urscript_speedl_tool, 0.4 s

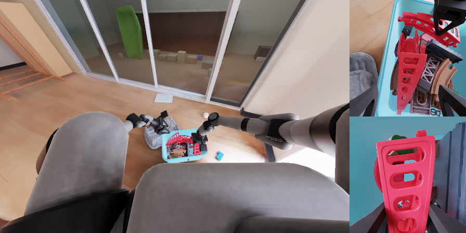R 153 652 347, -11 99 -13, -99 -11 -2, 36. L -52 549 412, 75 66 4, 22 -20 -96, 65. Base. Camera 772, 0 72 70, 100 1 0

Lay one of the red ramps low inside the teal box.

speedl(in_tool([0.000, 0.001, 0.008, 0.00, 0.01, 0.00]), a=5) # right
rq_move(255) # right
speedl(in_tool([0.005, -0.003, 0.006, -0.01, 0.01, 0.02]), a=5) # left
rq_move(68) # left
set_base([0.000, 0.000, 0.000])
